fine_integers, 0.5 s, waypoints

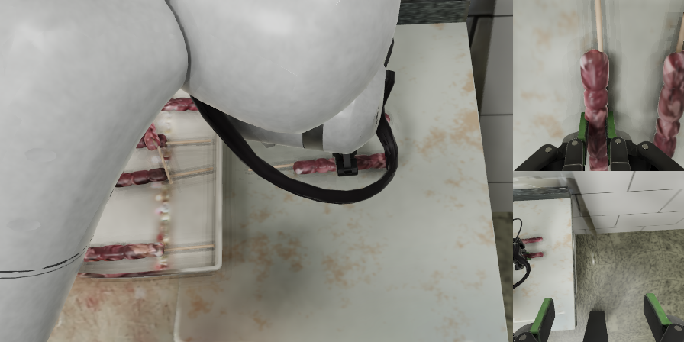R 350 -315 550, 48 1 -88, 0 -100 -1, 91. L 476 7 16, -1 0 -100, 100 8 0, 20. Camera -8 5 856, 48 14 -86, 6 -99 -12
34960,-31538,55049,-30355,73,-7770,9069,47567,732,1600,-21232,-23065,11,2034

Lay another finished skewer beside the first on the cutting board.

34959,-31539,55052,-30355,73,-7770,9073,47726,551,1653,-21305,-23032,4,41
